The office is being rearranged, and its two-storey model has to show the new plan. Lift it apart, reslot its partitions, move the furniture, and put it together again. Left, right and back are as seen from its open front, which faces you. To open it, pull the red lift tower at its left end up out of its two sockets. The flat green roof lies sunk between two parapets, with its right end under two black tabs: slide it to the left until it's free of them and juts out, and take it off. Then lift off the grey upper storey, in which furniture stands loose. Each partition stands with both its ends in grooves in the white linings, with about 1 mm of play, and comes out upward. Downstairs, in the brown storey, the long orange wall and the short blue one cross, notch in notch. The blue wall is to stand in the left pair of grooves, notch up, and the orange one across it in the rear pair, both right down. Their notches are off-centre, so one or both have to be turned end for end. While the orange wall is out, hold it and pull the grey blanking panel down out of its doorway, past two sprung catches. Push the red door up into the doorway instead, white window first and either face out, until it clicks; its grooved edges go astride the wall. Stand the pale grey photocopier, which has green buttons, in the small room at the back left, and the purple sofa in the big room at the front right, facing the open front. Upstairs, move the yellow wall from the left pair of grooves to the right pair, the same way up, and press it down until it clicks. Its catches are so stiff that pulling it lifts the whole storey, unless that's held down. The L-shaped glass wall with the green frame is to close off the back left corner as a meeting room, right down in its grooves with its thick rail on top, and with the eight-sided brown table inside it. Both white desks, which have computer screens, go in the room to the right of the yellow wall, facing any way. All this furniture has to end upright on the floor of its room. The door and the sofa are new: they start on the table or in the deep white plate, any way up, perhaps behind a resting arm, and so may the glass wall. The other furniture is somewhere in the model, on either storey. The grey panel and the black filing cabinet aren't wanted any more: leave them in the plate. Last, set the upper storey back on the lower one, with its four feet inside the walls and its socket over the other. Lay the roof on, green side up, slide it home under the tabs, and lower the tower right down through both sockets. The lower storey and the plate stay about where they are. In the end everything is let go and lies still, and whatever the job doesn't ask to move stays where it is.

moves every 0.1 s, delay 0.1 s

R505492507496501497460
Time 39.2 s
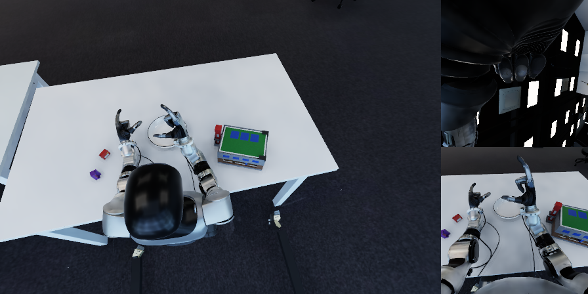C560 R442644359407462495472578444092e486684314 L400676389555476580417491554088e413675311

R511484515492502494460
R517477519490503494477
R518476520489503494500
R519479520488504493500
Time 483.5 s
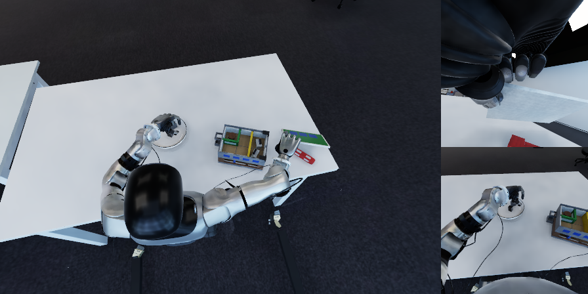C560 R565686365535567565474574438007e536645305 L452676375554584508512483598029e405665314

R504505495503510498498
R503504496501506499498
R502502497500503500498
R500503499
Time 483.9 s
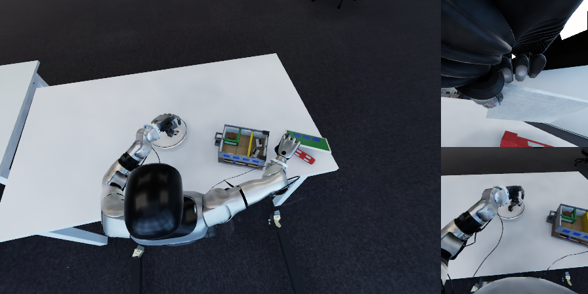C560 R566686364542565564471576442007e536646306 L452676375554584508512483598029e405665314

R500503499
R500502499
hold
hold
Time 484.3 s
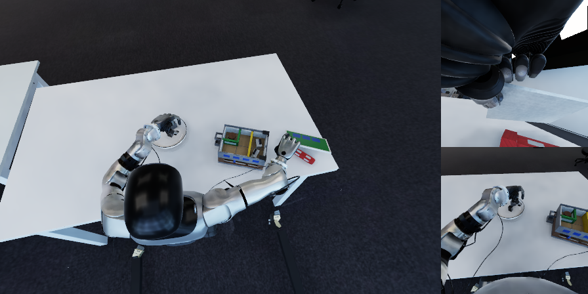C560 R566687364542565564470576442007e536647306 L452676375554584508512483598029e405665314

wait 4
R500504500503506503498
R500508500506511505498
R501511500505510505498
R503507500503506502498
R504505500502503500498
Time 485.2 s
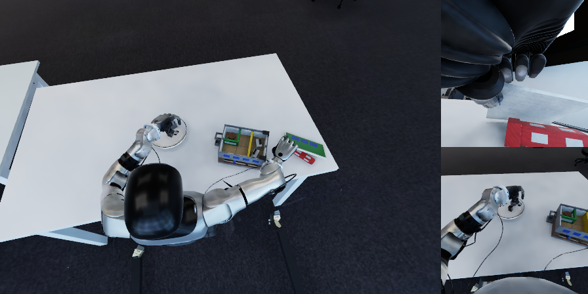C560 R565691364544564562461576448007e535650308 L452676375554584508512483598029e405665314

R501506499501501500514
R500507498500501501507
R499506497500500501505
R499503497
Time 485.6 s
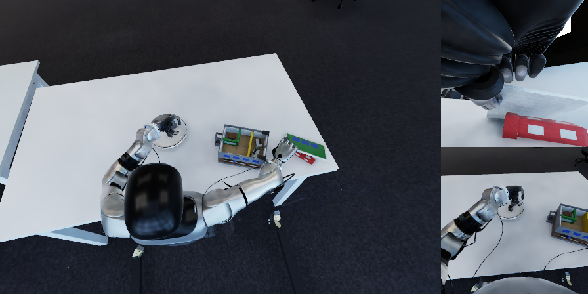C560 R566693363545564562461576449009e534651309 L452676375554584508512483598029e405665314

R500501498
hold
hold
hold
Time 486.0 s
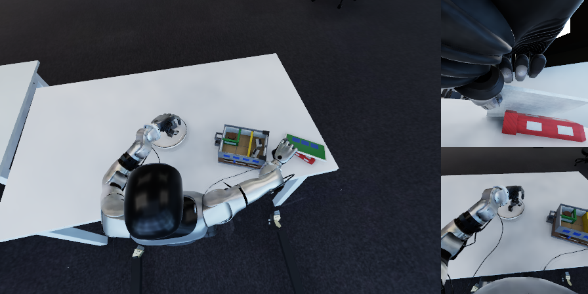C560 R565693363545564562461577449009e534652308 L452676375554584508512483598029e405665314

R500500500498492501500
R500500499497485501500
R500500499495478501500
R498501499495476501500
R498500499495475501500
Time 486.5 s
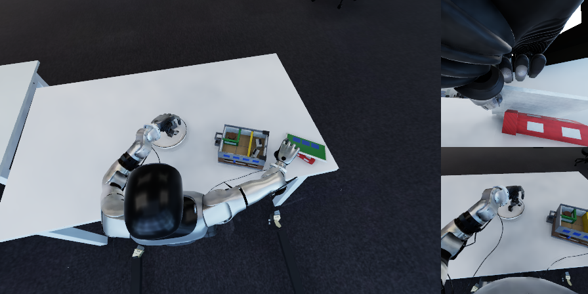C560 R566693362531567568469574441009e536652306 L452676375554584508512483598029e405665314

R499500499495475500500
R499499499495476500500
R499498499495476501500
R500496500497484500500
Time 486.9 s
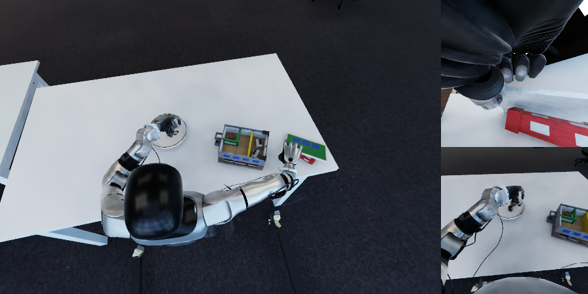C560 R566695361511571569487570430010e536656304 L452676375554584508512483598029e405665314

R499493502499492500500
R500493503
R502497500
R502500498
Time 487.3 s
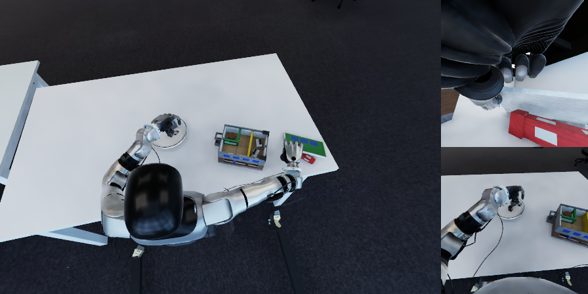C560 R565693362504572570491570429010e535660304 L452676375554584508512483598029e405665314

R503500498
R502500499
hold
hold
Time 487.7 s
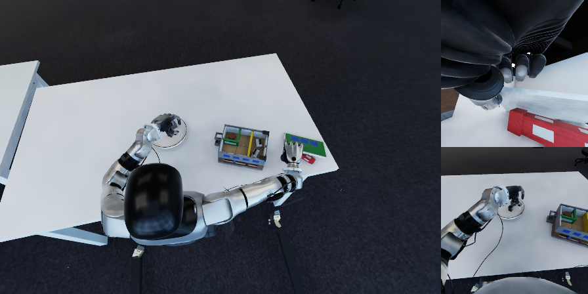C560 R565694361505572569492569428010e535660304 L452676375554584508512483598029e405665314

hold
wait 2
R501495503
R502491505
R502488507500500500489
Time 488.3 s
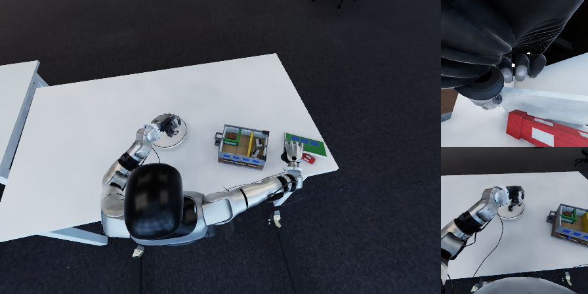C560 R566693362506572569492569428010e535659304 L452676375554584508512483598029e405665314

R502488507500499501489
R501488505
R501487504
R501491501501506500500
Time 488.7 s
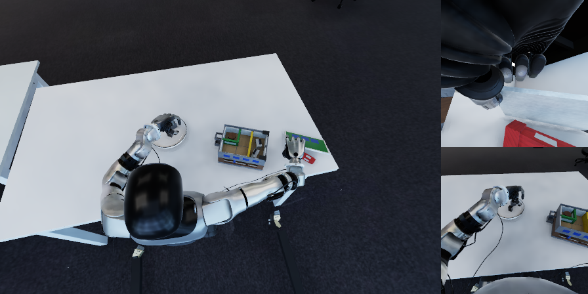C560 R567688364505572569492569428008e535657304 L452676375554584508512483598029e405665314

R500500499499511500497
R500505497498515500497
R497512497496514500497
R497512498498509499497
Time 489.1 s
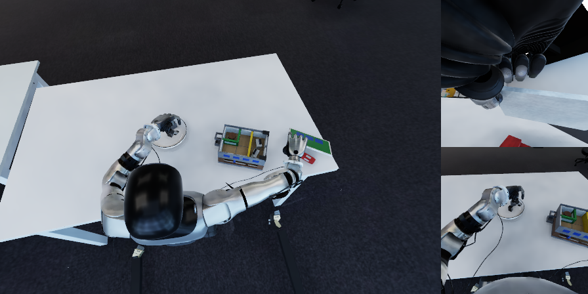C560 R568686364516571568479570432008e537649304 L452676375554584508512483598029e405665314

R497513499499504499497
R496512499500500500514
R497507498501500500505
R498504498
